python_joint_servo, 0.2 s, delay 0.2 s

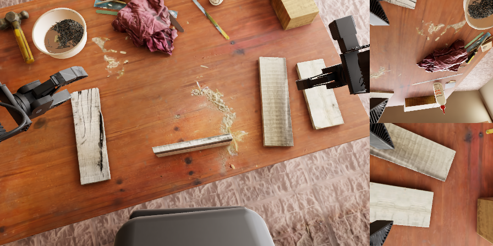R joints -55 -65 50 -92 -90 74 -15, 497 -364 87, 31 11 -94, 31 -95 -1, 108. L joints 6 48 20 -114 141 51 49, 445 267 201, 61 -54 -58, 18 -62 76, 108. Camera 150 -1 868, 27 2 -96, 0 -100 -2
right.servo_j([-0.962, -1.130, 0.867, -1.605, -1.578, 1.295, -0.267])
right.gripper.move(0.108)
left.servo_j([0.106, 0.842, 0.340, -1.986, 2.459, 0.897, 0.848])
left.gripper.move(0.108)

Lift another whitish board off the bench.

right.servo_j([-0.960, -1.086, 0.869, -1.473, -1.570, 1.266, -0.296])
